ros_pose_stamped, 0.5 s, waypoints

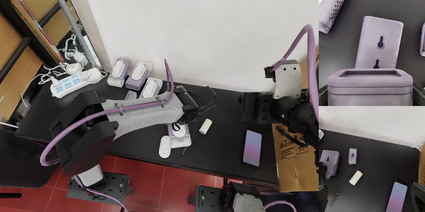R 241 -220 331, 68 10 -72, 18 -98 4, 90. L 276 -18 108, 41 10 -91, 25 -97 1, 71. Camera -12 6 717, 45 6 -89, 13 -99 0
right_pose: {position: {x: 0.2415, y: -0.2201, z: 0.3310}, orientation: {x: -0.924, y: -0.090, z: -0.371, w: 0.017}}
right_gripper: {position: 0.0896}
left_pose: {position: {x: 0.2757, y: -0.0183, z: 0.1076}, orientation: {x: -0.968, y: -0.126, z: -0.216, w: 0.022}}
left_gripper: {position: 0.0715}

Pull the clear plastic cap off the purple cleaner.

right_pose: {position: {x: 0.2148, y: -0.0673, z: 0.2079}, orientation: {x: -0.862, y: -0.277, z: -0.403, w: 0.131}}
left_pose: {position: {x: 0.2447, y: 0.1931, z: 0.1039}, orientation: {x: -0.895, y: -0.392, z: -0.198, w: 0.082}}
left_gripper: {position: 0.0311}
